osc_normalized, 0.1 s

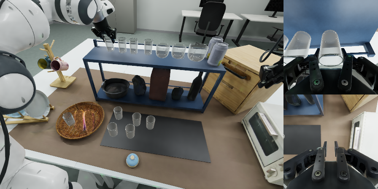R 438 -373 404, 26 2 -97, 5 -100 0, 22. L 699 367 413, 50 -2 -87, 3 100 0, 52. Camera -36 26 700, 72 13 -68, 19 -98 2

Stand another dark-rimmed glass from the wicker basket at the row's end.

[0.000, 0.000, 0.000, 0.000, 0.000, 0.000, 0.50, 0.003, -0.001, 0.003, 0.002, -0.006, 0.003, 0.75]
